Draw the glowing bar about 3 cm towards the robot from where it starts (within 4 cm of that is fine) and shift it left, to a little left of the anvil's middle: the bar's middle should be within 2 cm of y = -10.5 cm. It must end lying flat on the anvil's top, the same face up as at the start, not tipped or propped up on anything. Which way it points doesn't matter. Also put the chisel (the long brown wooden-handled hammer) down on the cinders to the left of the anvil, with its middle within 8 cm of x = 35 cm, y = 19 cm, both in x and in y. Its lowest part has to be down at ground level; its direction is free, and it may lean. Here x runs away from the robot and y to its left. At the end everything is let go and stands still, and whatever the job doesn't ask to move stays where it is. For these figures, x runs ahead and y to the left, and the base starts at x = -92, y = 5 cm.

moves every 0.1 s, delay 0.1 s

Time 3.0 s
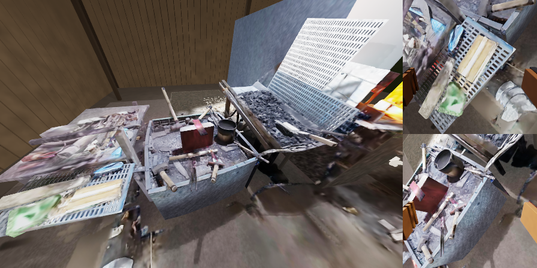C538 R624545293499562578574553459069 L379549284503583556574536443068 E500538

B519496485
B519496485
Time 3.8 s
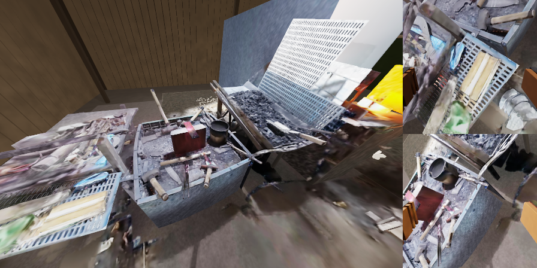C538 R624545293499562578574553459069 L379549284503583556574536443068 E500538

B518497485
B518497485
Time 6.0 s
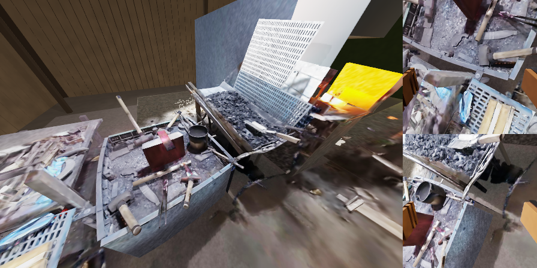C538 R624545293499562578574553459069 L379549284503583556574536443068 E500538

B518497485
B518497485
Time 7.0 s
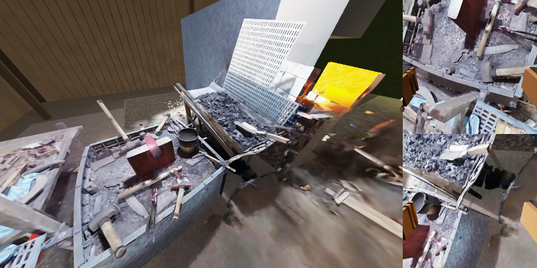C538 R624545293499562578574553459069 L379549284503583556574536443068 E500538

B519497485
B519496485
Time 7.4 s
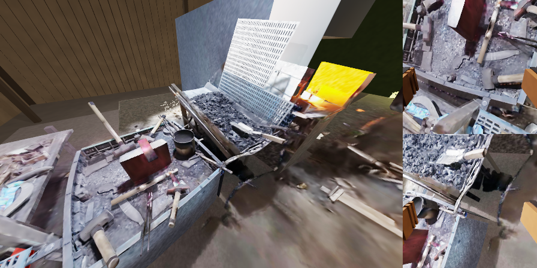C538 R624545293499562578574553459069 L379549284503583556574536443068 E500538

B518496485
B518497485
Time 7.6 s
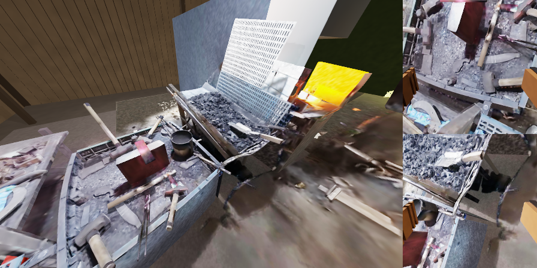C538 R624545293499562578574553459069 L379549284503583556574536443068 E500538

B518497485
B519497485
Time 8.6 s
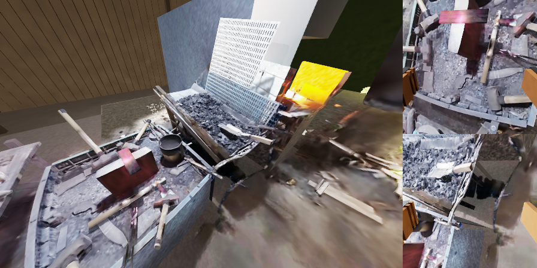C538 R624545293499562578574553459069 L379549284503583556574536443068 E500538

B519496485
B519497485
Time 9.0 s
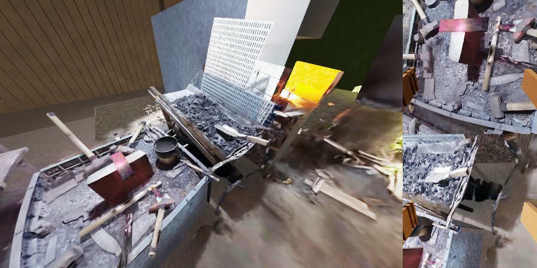C538 R624545293499562578574553459069 L379549284503583556574536443068 E500538

B518496485
B518496485
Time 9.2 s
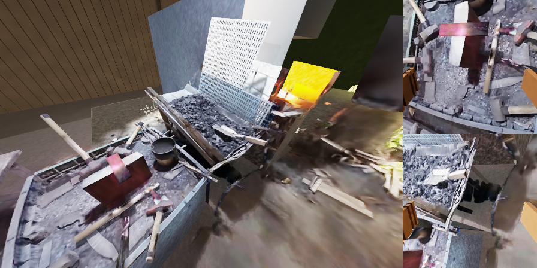C538 R624545293499562578574553459069 L379549284503583556574536443068 E500538

B518496485
B519497484
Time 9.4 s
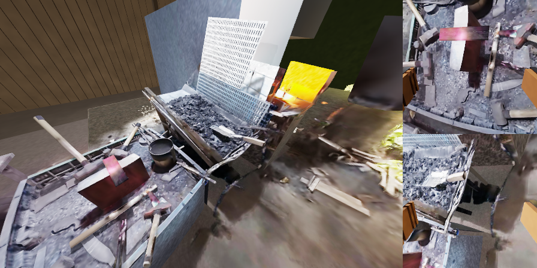C538 R624545293499562578574553459069 L379549284503583556574536443068 E500538

B519497485
B519497485
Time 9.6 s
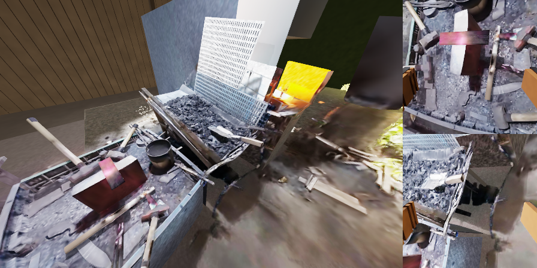C538 R624545293499562578574553459069 L379549284503583556574536443068 E500538

B519497485
B518496485
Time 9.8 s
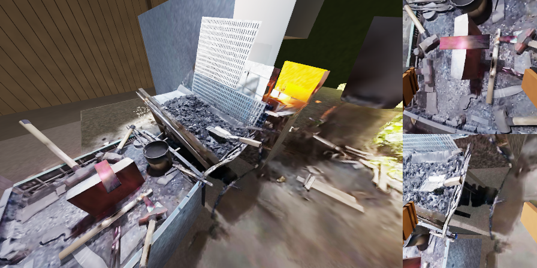C538 R624545293499562578574553459069 L379549284503583556574536443068 E500538

B518496484
B518496484
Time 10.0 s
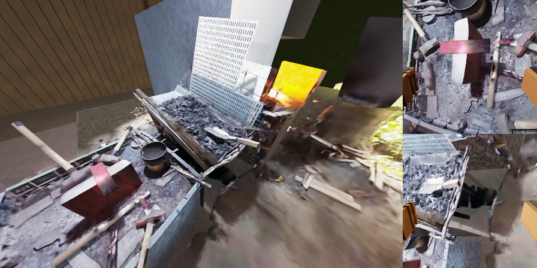C538 R624545293499562578574553459069 L379549284503583556574536443068 E500538

B514498489
B509499493
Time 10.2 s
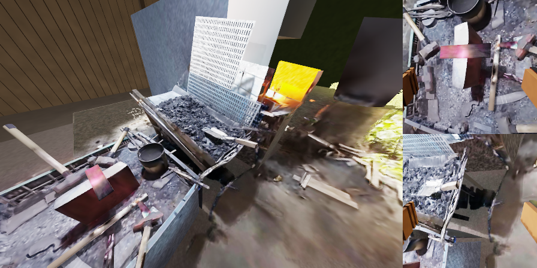C538 R624545293499562578574553459069 L379549284503583556574536443068 E500538

hold
hold
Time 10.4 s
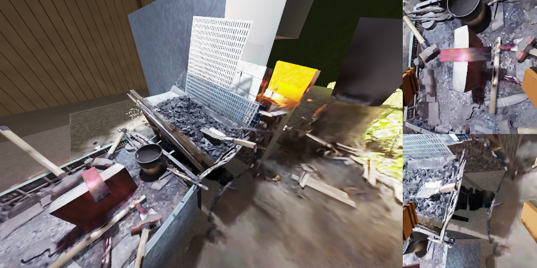C538 R624545293499562578574553459069 L379549284503583556574536443068 E500538

hold
hold
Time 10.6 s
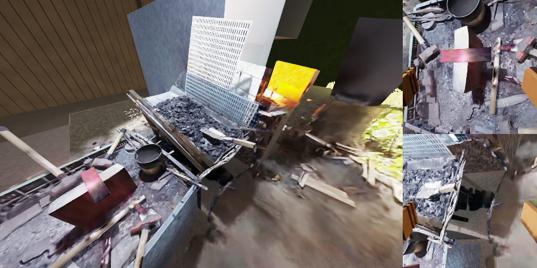C538 R624545293499562578574553459069 L379549284503583556574536443068 E500538

hold
E735598
E735598
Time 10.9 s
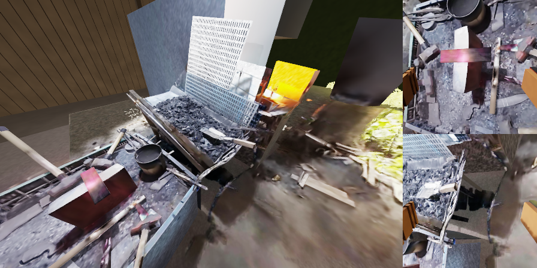C546 R630543275509562578568553450069 L385547298510583555566536434068 E511547

E693556
E623513
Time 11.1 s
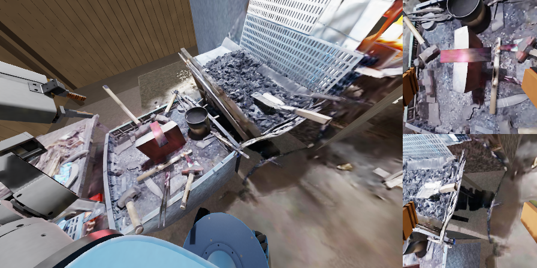C549 R633541213542562566539553425069 L423545340533583545531536412068 E534557

E551501
E510500
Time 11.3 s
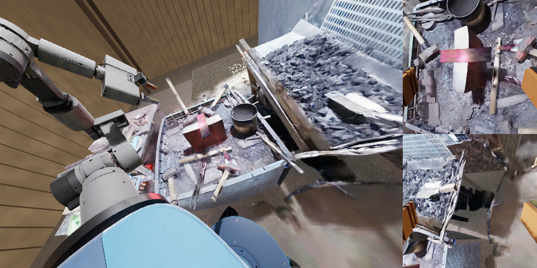C545 R627541191553562558526553419069 L442546352541583539515536408068 E546558

hold
hold
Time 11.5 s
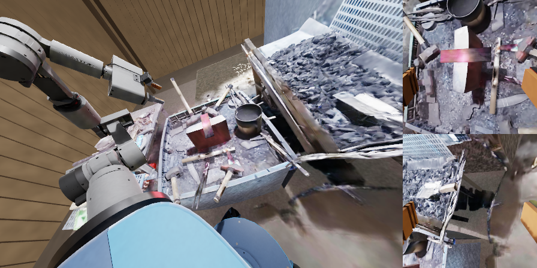C545 R627541191553562558526553419069 L442546352541583539515536408068 E547558

L501501501
L504502505500500503500
L507504510500499507500
L511508515500499510500
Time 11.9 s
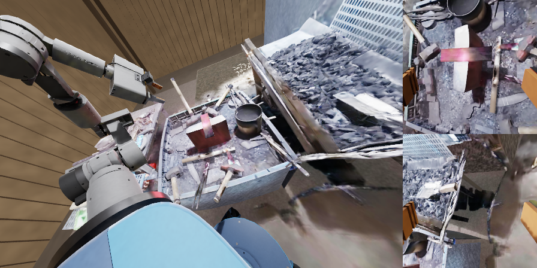C545 R627541191553562558526553419069 L443547354537584539515536408068 E547558

L515512518500499512500
L520516520500500515500
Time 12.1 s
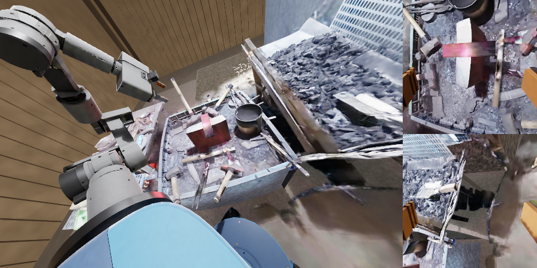C545 R627541191553562558526553419069 L446549358529587539512537408068 E547558

L525521521501501517500
L530528521501503518500
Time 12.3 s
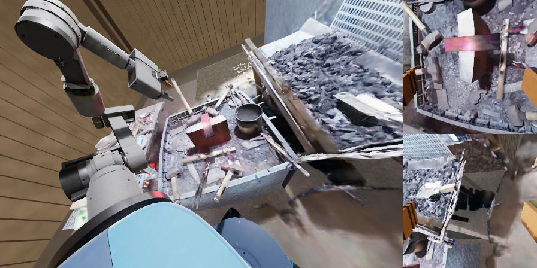C545 R627541191553562558526553419069 L451553363518590540507539408068 E547558

L535536519500505519500
L538544515500506520500
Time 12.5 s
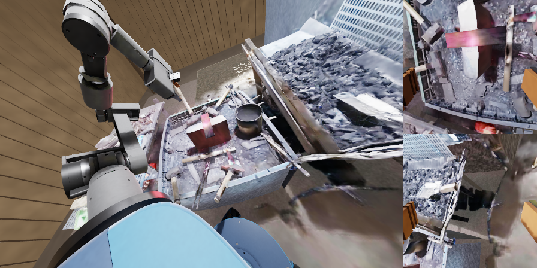C545 R627541191553562558526553419069 L458560367507591540499540408068 E547558

L541551510500508520500
L542558503499509519500
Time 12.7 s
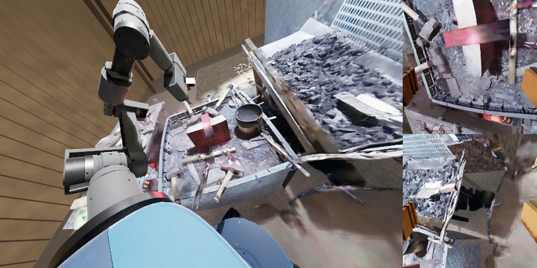C545 R627541191553562558526553419069 L467571369496592540488539409068 E547558

L541564496499511518500
L539567489498512516500
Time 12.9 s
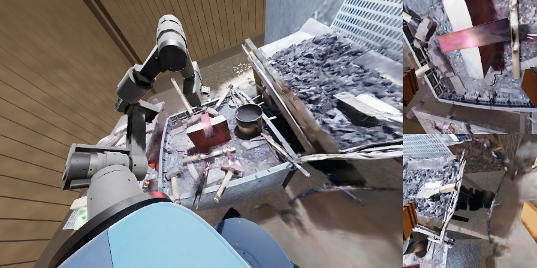C545 R627541191553562558526553419069 L475584369487591540476536410068 E547558

L535567482497512514500
L530565476497512513500
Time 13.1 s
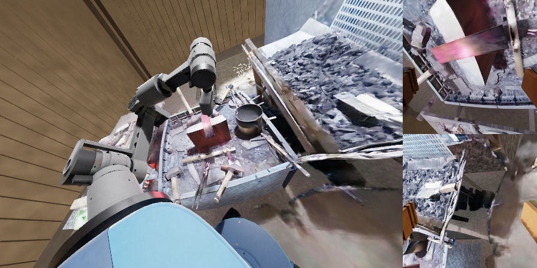C545 R627541191553562558526553419069 L483598365481590540465532412068 E547558

L526560473497511511500
L521552472497510508500
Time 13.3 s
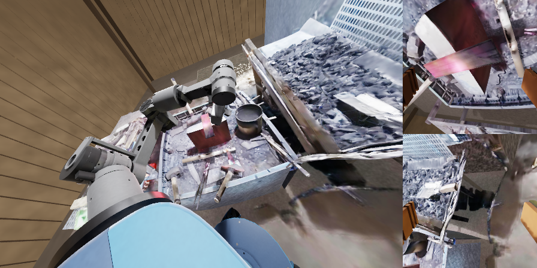C545 R627541191553562558526553419069 L488610360476589540455526415068 E547558

L515542474497509506500
L510531480497506505500
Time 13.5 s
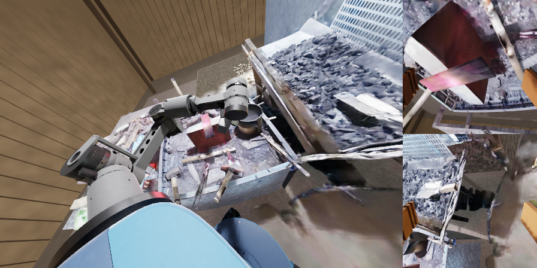C545 R627541191553562558526553419069 L491619354475588540448523417068 E547558

L506519488498503503500
L503508495
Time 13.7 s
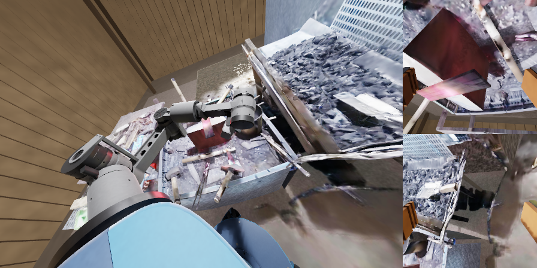C545 R627541191553562558526553419069 L493624352474588539446520418068 E547558

L501502499
L500500499
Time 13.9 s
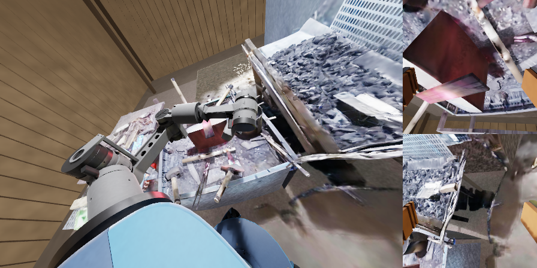C545 R627541191553562558526553419069 L493624351474588539446520418068 E547558

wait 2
L501508503500498499500
L502528509501491496500
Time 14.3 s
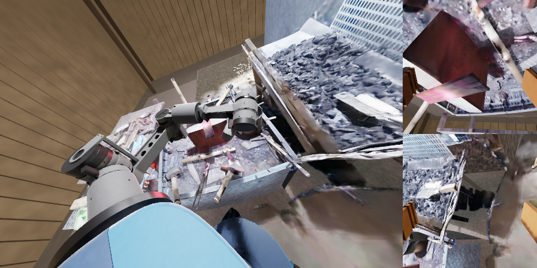C545 R627541191553562558526553419069 L493625352474589539446520418068 E547558

L500554516503482493500
L492577522504476493500
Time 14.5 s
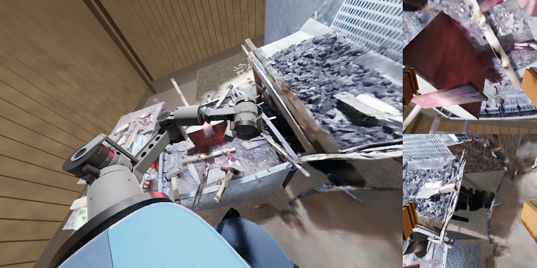C545 R627541191553562558526553419069 L493636355474589537459525412068 E547558

L479592524507474494500
L464598523509474496500
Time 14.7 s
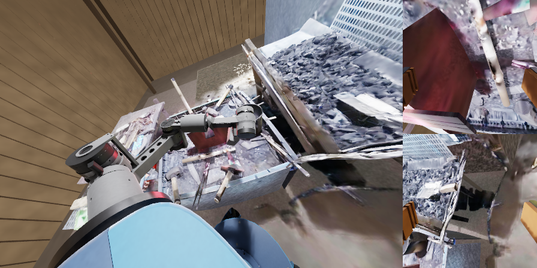C545 R627541191553562558526553419069 L490655361471589536479531407068 E547558

L452594519510477499500
L447581513510483501500
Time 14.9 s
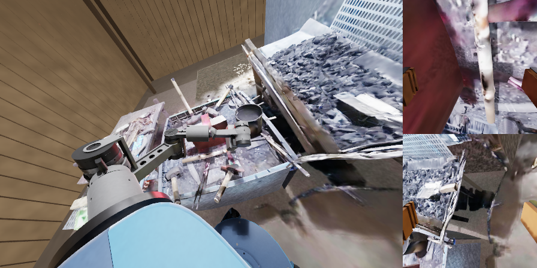C545 R627541190553562558526553419069 L480675366466586537497538408068 E547558

L452562506508489501500
L468537502505494501500
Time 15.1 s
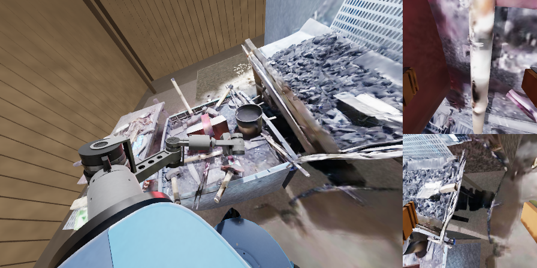C545 R627541190553562558526553419069 L469689367462584539504544410068 E547558

L487514501502498501500
L497502500
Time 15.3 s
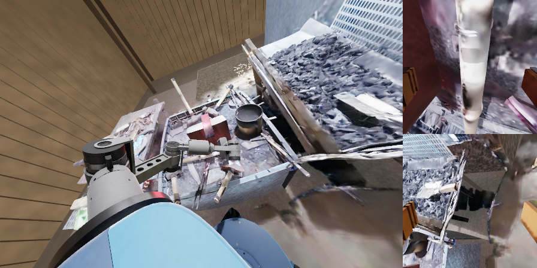C545 R627541190553562558526553419069 L466693368460583540506546411068 E547558

L501500499
hold
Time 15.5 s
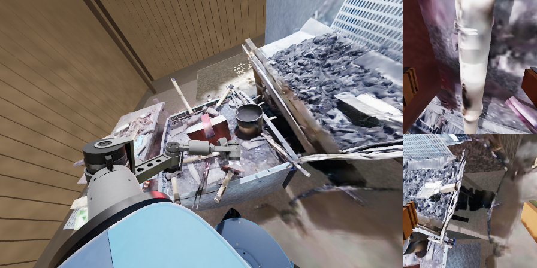C545 R627541190553562558526553419069 L466693367460583540505546411068 E547558

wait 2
L496505501500500500488
L492509503500500499488
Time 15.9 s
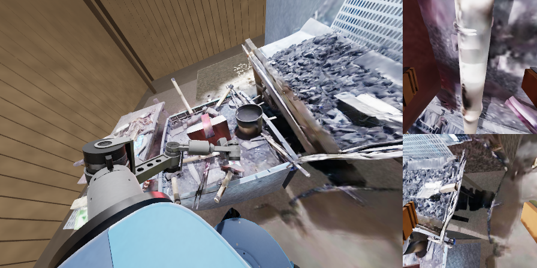C545 R627541190553562558526553419069 L466693368461583540505546411062 E547558

L491510503500500499495
L491510503
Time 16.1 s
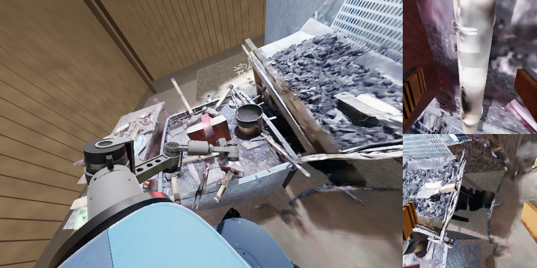C545 R627541190553562558526553419069 L464695368461583540506546411058 E547558

L492510503
L492511504
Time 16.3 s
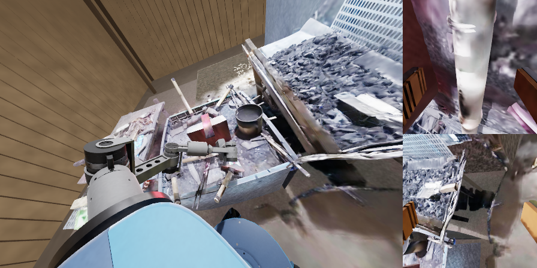C545 R627541190553562558526553419069 L462697369461583540506546411058 E547558

L492511504
L493511504
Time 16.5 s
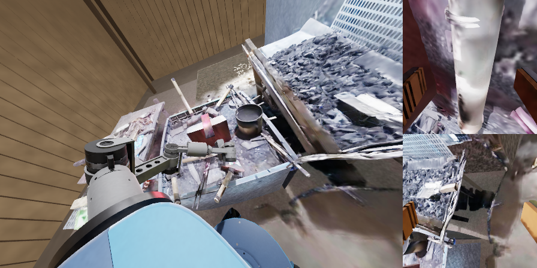C545 R627541190553562558526553419069 L460700370461583540507546412058 E547558

L493511504
L494511505
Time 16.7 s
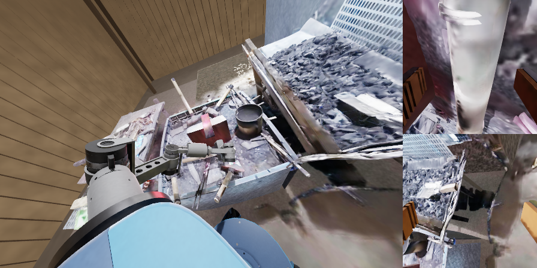C545 R627541190553562558526553419069 L459702371461583540507546412058 E547558

L494512505
L494511504
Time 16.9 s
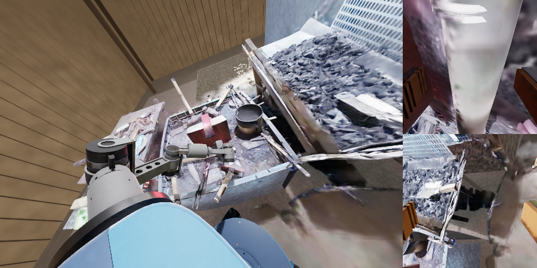C545 R627541190553562558526553419069 L458704373461583540507546412058 E547558

L497506502500499500460
L499502500500499500460
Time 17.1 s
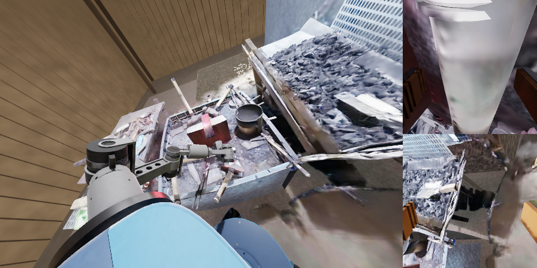C545 R627541190553562558526553419069 L457706373461583540507546412034 E547558

L501501498499500500467
L500500500500500500467
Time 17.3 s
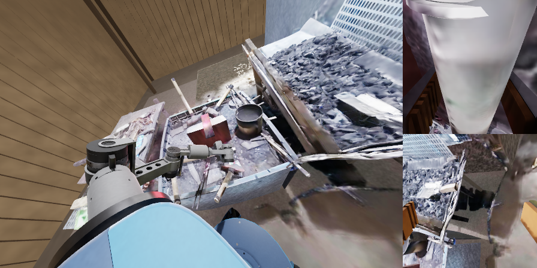C545 R627541190553562558526553419069 L456706373461583540507546412034 E547558

L500500500500500500467
L501494499501500500490
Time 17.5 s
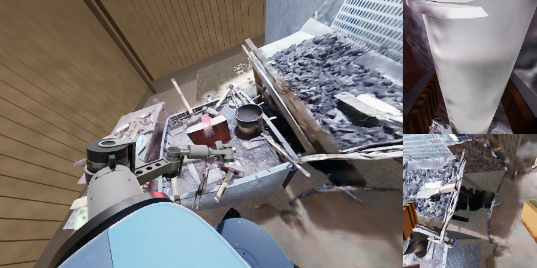C545 R627541190553562558526553419069 L456706373461583540507546412034 E547558

L501488499503500500490
L500486500503500501490
